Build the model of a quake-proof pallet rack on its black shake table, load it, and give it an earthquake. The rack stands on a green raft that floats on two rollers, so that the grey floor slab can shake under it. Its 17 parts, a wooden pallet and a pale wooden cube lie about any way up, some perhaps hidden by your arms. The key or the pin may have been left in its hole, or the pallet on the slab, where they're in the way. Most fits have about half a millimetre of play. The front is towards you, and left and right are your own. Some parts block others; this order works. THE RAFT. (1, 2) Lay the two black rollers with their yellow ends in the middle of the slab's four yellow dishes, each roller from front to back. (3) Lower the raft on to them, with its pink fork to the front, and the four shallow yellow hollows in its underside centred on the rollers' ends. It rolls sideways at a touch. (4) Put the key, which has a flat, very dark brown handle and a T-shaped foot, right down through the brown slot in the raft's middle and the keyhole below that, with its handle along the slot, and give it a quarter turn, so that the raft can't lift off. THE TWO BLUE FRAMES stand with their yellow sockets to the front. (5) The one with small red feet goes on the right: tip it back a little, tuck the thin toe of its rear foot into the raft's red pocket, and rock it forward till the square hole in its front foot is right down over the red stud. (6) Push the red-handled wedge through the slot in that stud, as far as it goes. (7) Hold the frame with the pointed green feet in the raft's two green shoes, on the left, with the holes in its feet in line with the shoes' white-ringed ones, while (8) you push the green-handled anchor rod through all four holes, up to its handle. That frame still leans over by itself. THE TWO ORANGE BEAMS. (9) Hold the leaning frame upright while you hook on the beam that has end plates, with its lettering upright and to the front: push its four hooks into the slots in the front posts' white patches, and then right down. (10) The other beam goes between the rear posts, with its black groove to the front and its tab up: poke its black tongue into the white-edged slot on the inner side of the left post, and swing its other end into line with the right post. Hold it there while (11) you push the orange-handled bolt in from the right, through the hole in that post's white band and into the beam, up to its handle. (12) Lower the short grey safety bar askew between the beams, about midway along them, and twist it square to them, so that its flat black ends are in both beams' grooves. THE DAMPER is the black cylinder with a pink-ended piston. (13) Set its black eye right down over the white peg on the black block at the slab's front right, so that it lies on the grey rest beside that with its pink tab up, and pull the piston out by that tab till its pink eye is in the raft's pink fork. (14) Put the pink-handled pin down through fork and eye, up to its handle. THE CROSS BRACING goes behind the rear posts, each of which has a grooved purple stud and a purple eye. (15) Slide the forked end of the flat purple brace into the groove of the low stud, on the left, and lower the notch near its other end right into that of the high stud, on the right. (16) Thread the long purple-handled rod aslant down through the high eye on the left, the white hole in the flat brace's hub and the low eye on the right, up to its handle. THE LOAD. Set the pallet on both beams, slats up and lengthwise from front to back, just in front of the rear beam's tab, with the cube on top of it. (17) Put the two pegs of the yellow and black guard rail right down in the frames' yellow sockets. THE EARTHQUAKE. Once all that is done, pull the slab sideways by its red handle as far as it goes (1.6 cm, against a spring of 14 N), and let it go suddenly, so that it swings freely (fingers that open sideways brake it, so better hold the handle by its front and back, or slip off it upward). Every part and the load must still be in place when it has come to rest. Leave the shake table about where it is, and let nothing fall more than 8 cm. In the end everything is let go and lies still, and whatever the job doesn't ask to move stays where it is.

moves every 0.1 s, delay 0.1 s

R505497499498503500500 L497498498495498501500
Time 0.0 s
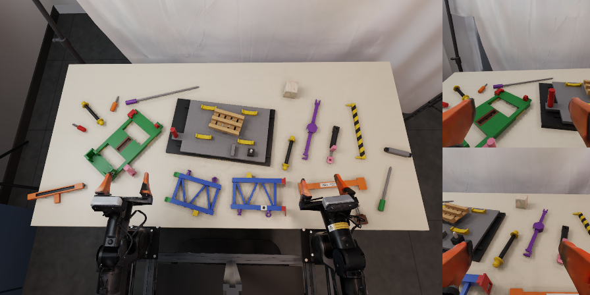C570 R567701295488528595599507511100 L423697299499516599600502501100

R510494497496507501500 L493496495491497501500
R518486494494513501500 L489493492482494500500
R525480491493518501500 L485492491474492498500
R529476486490522500500 L482491492467490496500
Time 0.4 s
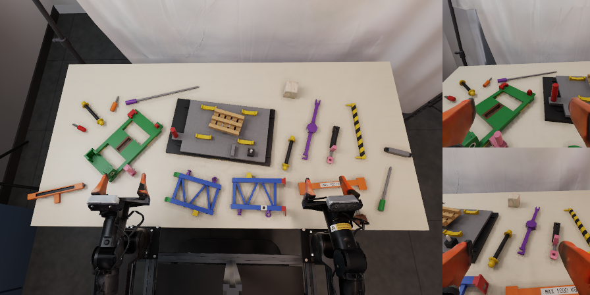C570 R571698294497531595600508501100 L421694297495527596600504504100

R530475482487524500500 L480491494463487494500
R531475483484525500500 L482491497465487493500
R531476485482524501500 L485490499468487494500
R533479490480521503500 L487490501475488494500
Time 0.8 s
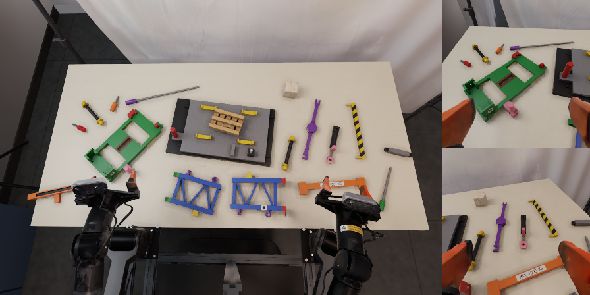C570 R582689289524543587595507471100 L415690295486561578599502516100

R534481494479518505500 L489489501480488495500
R535486498481514506500 L491491501487490497500
R537490499483513506500 L493493501491492497500
R533494499486510506500 L496497501495496498500
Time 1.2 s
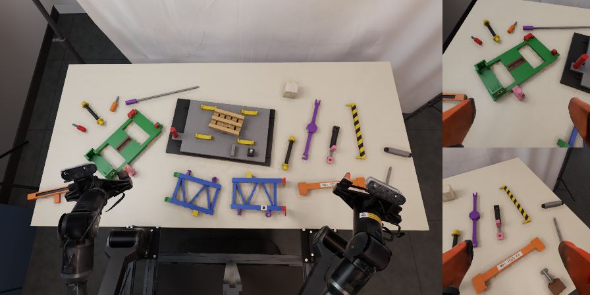C570 R593683287537561570587504450100 L412686295481576562596502527100

R529496499489506506500 L499499501497498499500
R521498500493503505500
R515499501495501504500 L502501501
R509499501497501502500
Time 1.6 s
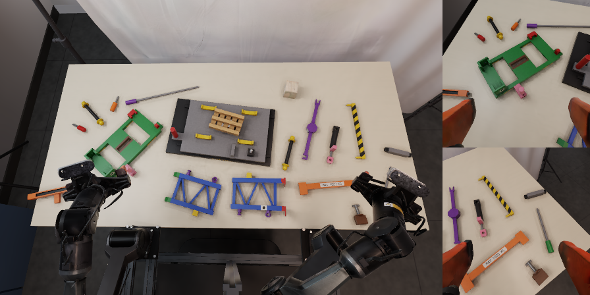C570 R602681286540571558581502442100 L411685295480577560596502530100

R504499500
hold
hold
hold
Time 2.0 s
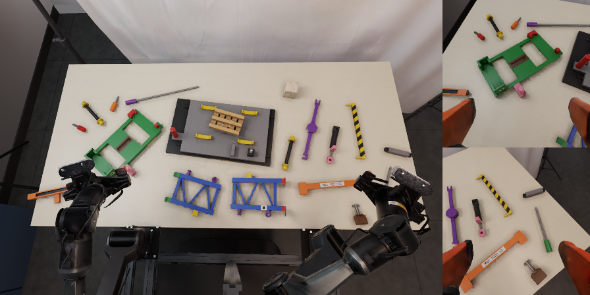C570 R603681286540572557581502441100 L411685295480578559595502530100

hold
hold
hold
hold
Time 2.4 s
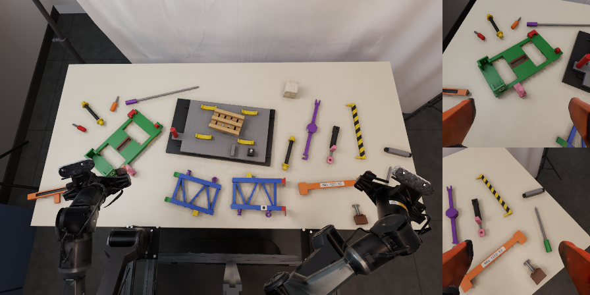C570 R603681286539572557581502441100 L411685295480578559595502530100

hold
hold
R495502507499495502500
R490504513499490503500
R480507522497482505500
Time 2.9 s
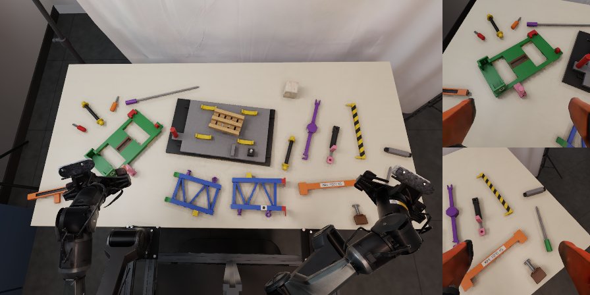C570 R603681287537574557582502443100 L411685295480578559595502530100

R472509529496476507500
R463512535495471509500
R457513537494468510500
R453514538493466509500
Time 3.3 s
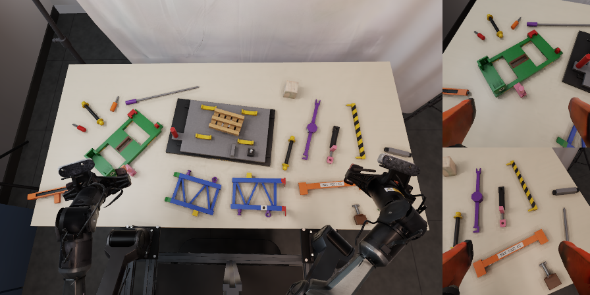C570 R596684295519578559592506462100 L411685295480578559595502530100

R452514537493466507500
R452514537493467505500
R452514537494468504500
R452514537494469503500
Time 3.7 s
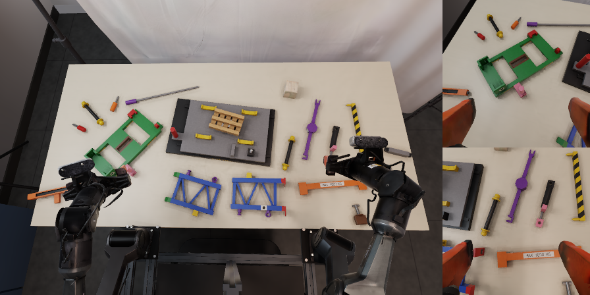C570 R579690308487586550599514503100 L411685295480578559595502530100

R451514538495469502500
R450516537496471500500
R449517537498472500500
R447517537499473499500
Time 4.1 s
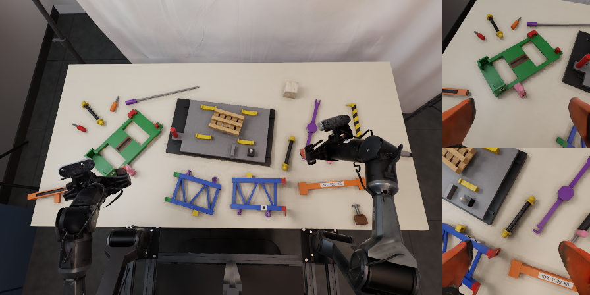C570 R564697320470589533592518536100 L411685295480578559595502530100

R446518537500474499500
R444519536502475499500
R444520535503476499500
R442520534504477499500
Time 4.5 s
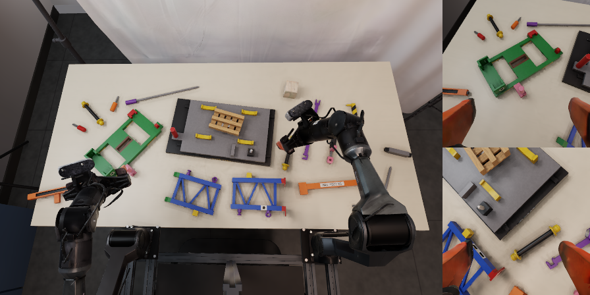C570 R546704331463591520577518561100 L411685295480578559595502530100

R441520534505478500500
R440520532506479501500
R439519531508480501500
R438518530509481502500
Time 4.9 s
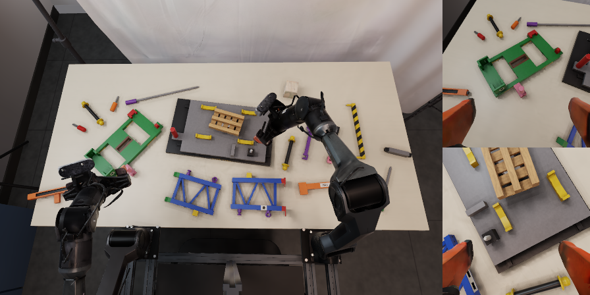C570 R527713342460591512559515580100 L411685295480578559595502530100

R438517529510482502500
R443514526510484503500
R448512523510486504500
R456508520509489504500
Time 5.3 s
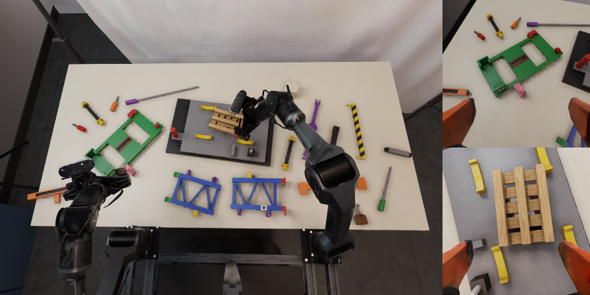C570 R510720350458590511543509590100 L411685295480578559595502530100

R462505518508491504500
R474503513505494503500
R483502509503497503500
R492499505502499502500
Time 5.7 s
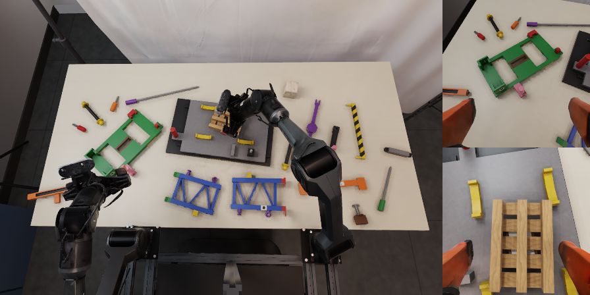C570 R498724355454588512532504595100 L411685295480578559595502530100

R495497503
R496495502
R496494502
R497494502
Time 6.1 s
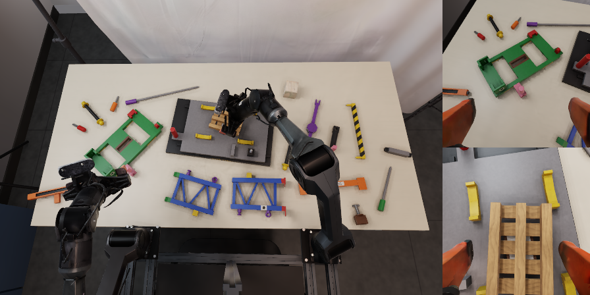C570 R496725356454588512531504595100 L411685295480578559595502530100

R497495501
R497495501
R498496501
R499496501
R500497500
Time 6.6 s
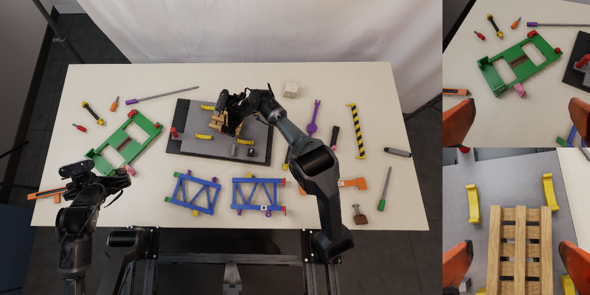C570 R496725356453587512531503595100 L411685295480578559595502530100

R500497500
R500497500
hold
hold
hold
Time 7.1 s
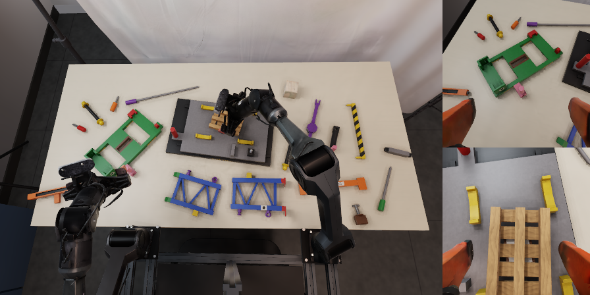C570 R495724357452587513531503595100 L411685295480578559595502530100

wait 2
R497506502
R493512503501500501500
R490518505
R488524506
R490525504
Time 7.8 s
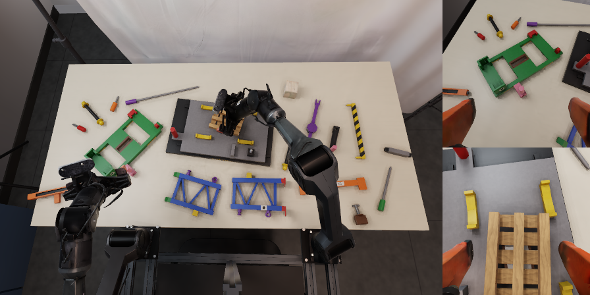C570 R493726357451586514531502595100 L411685295480578559595502530100

R492520503
R495512503
R497507503
R498505503
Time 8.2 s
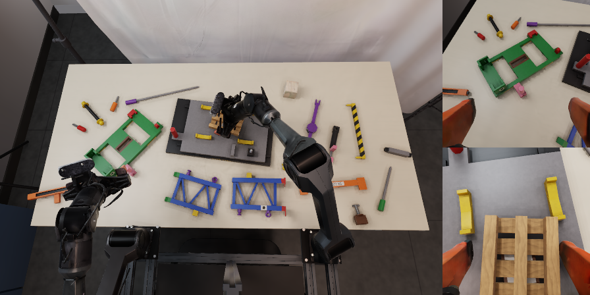C570 R491731358451586514531502595100 L411685295480578559595502530100

R499505502
R499506502500500500460
R499505501500500500460
R499503500500500500460
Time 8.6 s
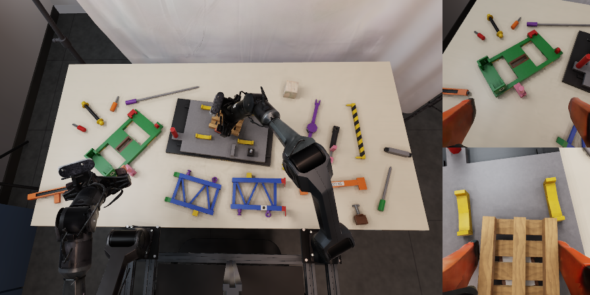C570 R491731358451586514531502595086 L411685295480578559595502530100

R500502500500500499460
R500502500499500499460
R500502500499500500460
R501502499
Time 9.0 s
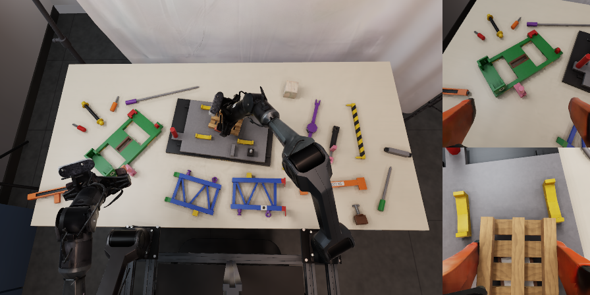C570 R490731359451586515531501595079 L411685295480578559595502530100

R502502498
R502502498
R502502498
R502502498
R502502498
R502501498
R502501498
R502501499
R501501499
hold
R503490499500501499490 L507496505503500495500
R506479499 L513492510506500490500
R503463498498503502490 L524484516510499482500
R499448499498505505490 L533478521513499477500
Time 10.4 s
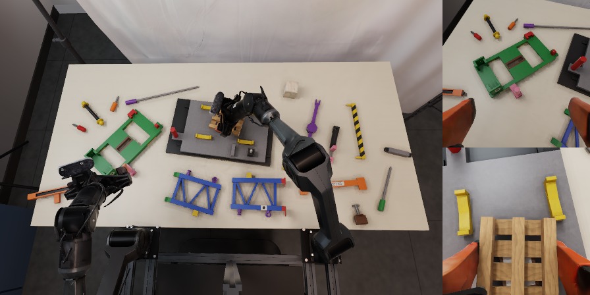C570 R492731358452587512531504595079 L414684296484578561595496530100

R490433499494512513490 L540471525515500471500
R482424497491517520490 L545466527516500467500
R477420494487520525490 L547461527515501464500
R475419492485520526490 L546458526514501464500
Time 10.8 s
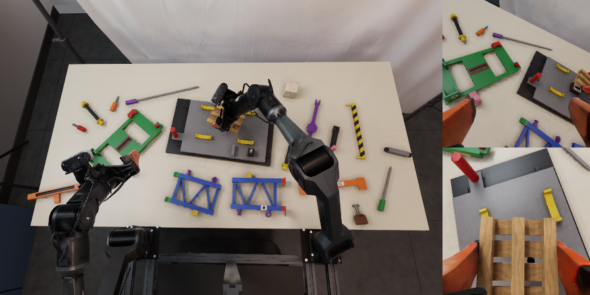C570 R490716355444582509542519589079 L427675304507569572589463527100

R474419490484519527490 L546456524513503463500
R474418489484518527490 L545454522512504463500
R473418485483516526490 L542452520511505463500
R472417483483514526490 L539450518510504463500
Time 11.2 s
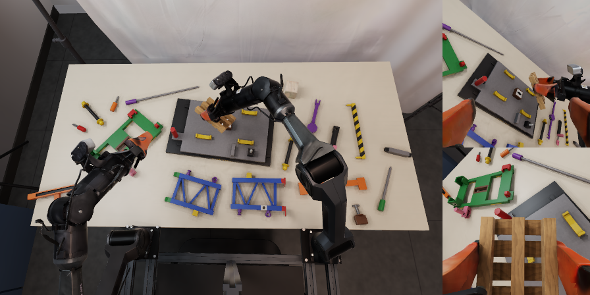C570 R483696352426567508552548570079 L442662311535551578568428517100

R473416483483513526490 L534450516508504462500
R474415482482513527490 L531450515507503461500
R475415481481512527490 L526454512505503464500
R476415481480511527490 L522457511503503467500
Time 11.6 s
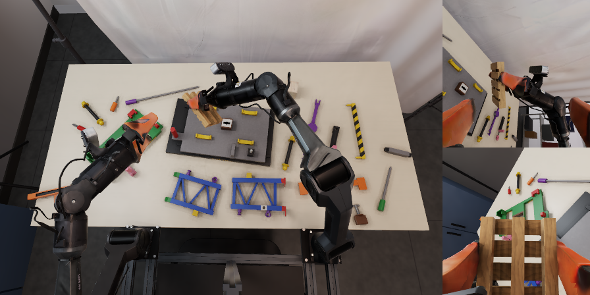C570 R476678348414551509548572550079 L453648316553530579538408509100

R478416482480510527490 L516464509502502472500
R479417483479510527490 L513470508501501476500
R482423485480509525490 L511480506500501483500
R485429486481508523490 L510487504499502489500
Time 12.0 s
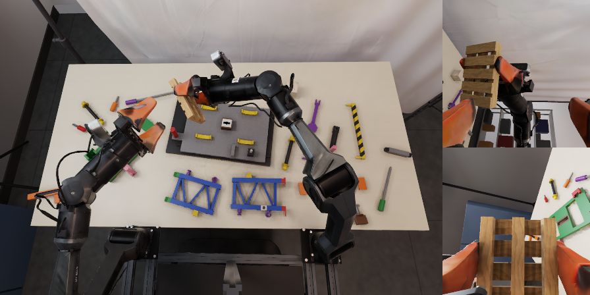C570 R469657343405530509531592522079 L459636319562509578507400507100

R489438488484507520490 L506493502500501494500
R492445490487505518490 L502496501500501496500
R494457493491504514490 L500497501
R495467496494503511490 L500498501
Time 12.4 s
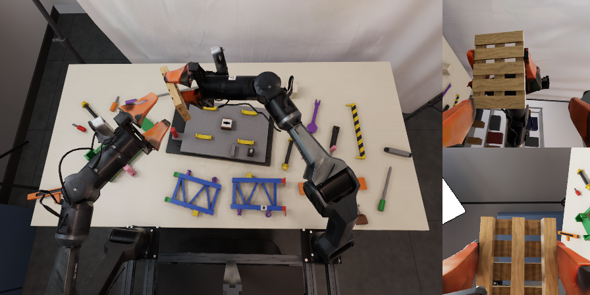C570 R465643340402513512513599498079 L462634320564504577498400507100

R497474496498502508490
R498477496501502505490
R499479496503501504490
R499480496503501504490
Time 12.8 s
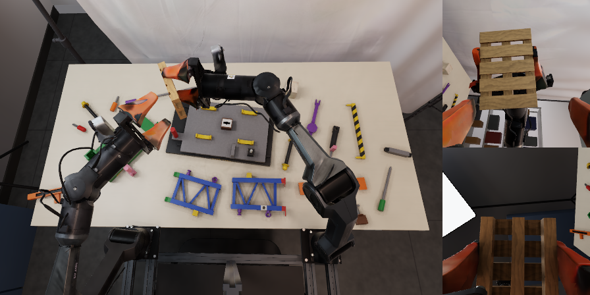C570 R463640340401508514507599489079 L462633320564504576497400507100

R499480496504501503490
R499480496504501503490
R500483496503501503490
R501489497
